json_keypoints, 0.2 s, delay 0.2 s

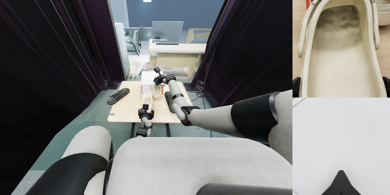R 731 -14 185, 63 52 -58, 64 -77 0, 0. L 485 57 65, 95 -11 -28, -11 -99 1, 79. Base. Camera 63 59 640, 70 1 -72, 1 -100 0
{"right": {"points": [655.3, -76.9, 254.3, 724.4, -6.7, 185.1, 737.2, -22.1, 185.1]}, "left": {"points": [370.2, 70.0, 98.4, 479.2, 7.9, 65.4, 490.1, 105.8, 64.1]}, "base": [0.0, 0.0, 0.000]}

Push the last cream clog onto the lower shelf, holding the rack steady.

{"right": {"points": [647.6, -80.8, 231.0, 713.6, -11.5, 157.9, 726.2, -27.0, 157.3]}, "left": {"points": [389.3, 65.3, 98.4, 500.9, 24.8, 64.3, 506.5, 83.3, 63.7]}}
